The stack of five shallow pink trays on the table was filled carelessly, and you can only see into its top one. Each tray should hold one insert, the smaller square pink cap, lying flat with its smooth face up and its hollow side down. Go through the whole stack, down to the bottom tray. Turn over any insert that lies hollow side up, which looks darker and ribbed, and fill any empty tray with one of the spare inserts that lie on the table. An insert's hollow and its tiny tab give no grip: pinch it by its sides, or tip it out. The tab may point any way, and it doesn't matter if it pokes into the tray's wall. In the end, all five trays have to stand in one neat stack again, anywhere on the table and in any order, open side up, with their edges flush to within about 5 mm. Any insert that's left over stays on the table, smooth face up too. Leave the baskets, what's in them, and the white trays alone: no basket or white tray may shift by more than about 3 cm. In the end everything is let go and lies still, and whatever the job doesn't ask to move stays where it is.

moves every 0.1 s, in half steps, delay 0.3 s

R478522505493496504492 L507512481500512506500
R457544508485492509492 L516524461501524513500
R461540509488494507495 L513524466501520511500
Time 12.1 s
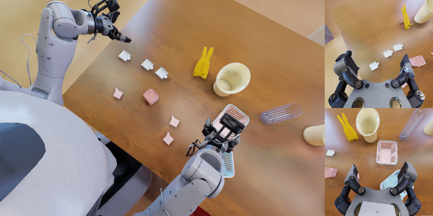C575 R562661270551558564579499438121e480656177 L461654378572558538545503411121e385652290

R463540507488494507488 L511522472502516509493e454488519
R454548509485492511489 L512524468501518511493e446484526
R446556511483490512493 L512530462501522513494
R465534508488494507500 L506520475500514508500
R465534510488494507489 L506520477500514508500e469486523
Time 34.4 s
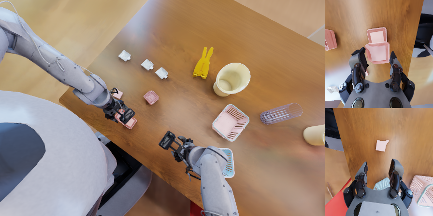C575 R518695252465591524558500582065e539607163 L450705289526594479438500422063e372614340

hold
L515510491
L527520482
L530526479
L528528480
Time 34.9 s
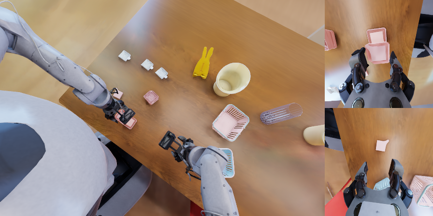C575 R518695252465591524558500582065e539607163 L451705288526594479438500422062e374615340

L518526486
L510520492
L502520499
L500518500
L498514500
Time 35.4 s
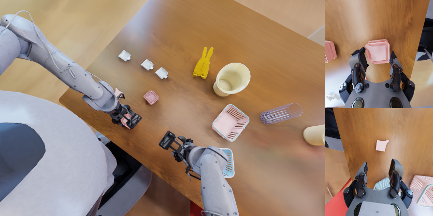C575 R518695252465591524558500582065e539607163 L457711284526594479438500422062e380621338

L498506500
hold
hold
L498502500500500500516
L498502500500500500516
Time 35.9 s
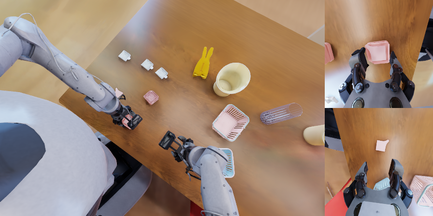C575 R518695252465591524558500582065e539607163 L458713284526594479438500422062e381622338

L500502502500500500513
hold
hold
hold
hold
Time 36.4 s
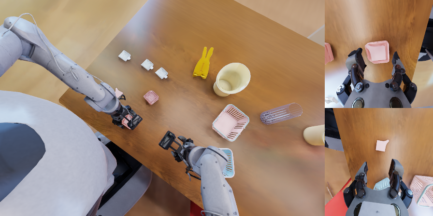C575 R518695252465591524558500582065e539607163 L457713284526594479438500422077e380621338

L501476502
L503452505
L523448524500504498500
L538460545500510498500
L539472549502508499500
L540482555502506500500e511496505
L544488556500510500500e516500504
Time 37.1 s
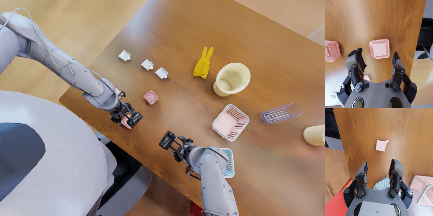C575 R518695252465591524558500582065e539607163 L460705288525594477434499424077e381619340

L545492557500508498500
L545492557500508498500
L547490559500508498500
L547490557500508498500
L543492552500508500500
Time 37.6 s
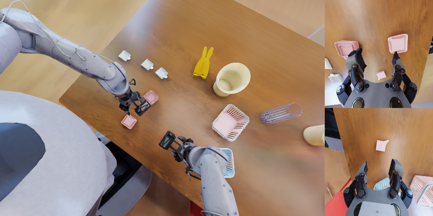C575 R518695252465591524558500582065e539607163 L469702301523594475428499430077e385616342

L538492547500506500500
L535492540500504498500
L528492530500504498500
L519494521
L518496519500504500500
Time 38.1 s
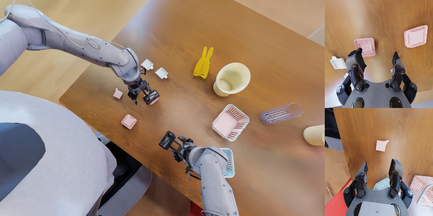C575 R518695252465591524558500582065e539607163 L478701314521594474424499435077e392615343

L515496514
L515496514
L514496512500502498500
L514496512
L512496509
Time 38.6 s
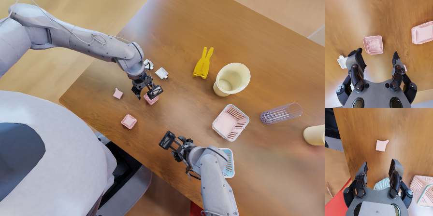C575 R518695252465591524558500582065e539607163 L482700318520594473422499438077e395614343

L512496509500502500500
L509496506
L507496504e509486506
L504496499e507488506
hold
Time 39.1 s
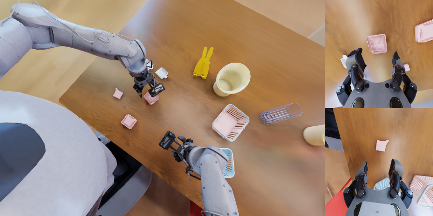C575 R518695252465591524558500582065e539607163 L483700321520594473421499439077e397614343

hold
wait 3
L502502499510496509500
L503506497520494519500
L505504487523494522500
L507504489523492522500
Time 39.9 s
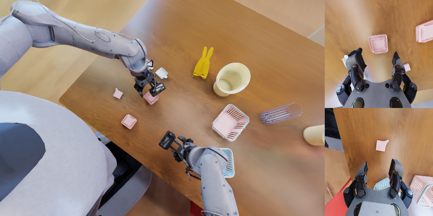C575 R518695252465591524558500582065e539607163 L484700322518596477423499437077e400613343

L504506493523492522500
L506506493523492522500
L504506493525492525500
L506506493525492525500
L506506493523492522500e580482471
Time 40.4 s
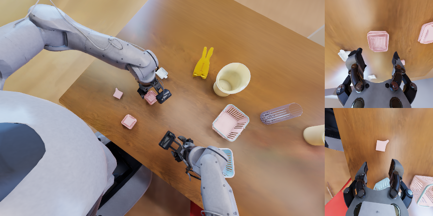C575 R518695252465591524558500582065e539607163 L484702320498600498428497430077e414613340

L505506495523492522500e581476467
L503504503527494523500
L504506499527492523500
L503514495518494517500
L506520500512498511500
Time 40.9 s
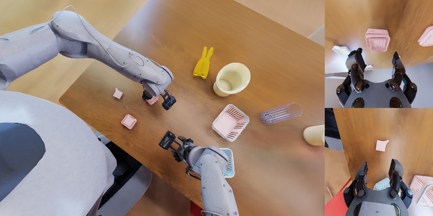C575 R518695252465591524558500582065e539607163 L484703319476595519435499424077e431612332

L501530502505498505500e532494471
L500538498e524494477
L500520508
L499506504
L502500500500500500470
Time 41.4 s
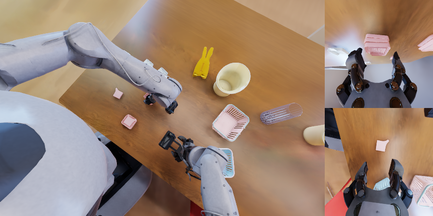C575 R518695252465591524558500582065e539607163 L485709318467591526438499422077e442611323

L502500500500500500470
L502500499500502500480
L500500498500502500486
L500500500500500500486
L500500500500500500486
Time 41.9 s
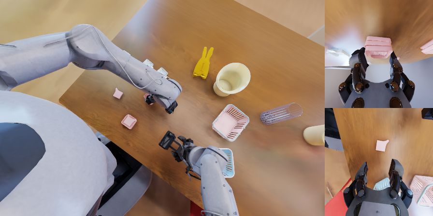C575 R518695252465591524558500582065e539607163 L485710318466590526437500422063e442610324

L496476499500494492490
L492450498498488485490
L480452497495484478490
L470468495494482474490e448446567
L453484490493480471490e438450565
L444488494495480472490
L436494490495478472490
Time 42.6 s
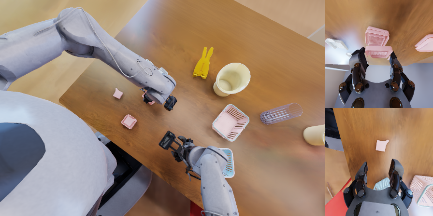C575 R518695252465591524558500582065e539607163 L482703316478595520448506415063e433604333

L437496486493478471490
L436498484493478471490
L434498483492478473490
L433498481492478473490
L435498481493478471490
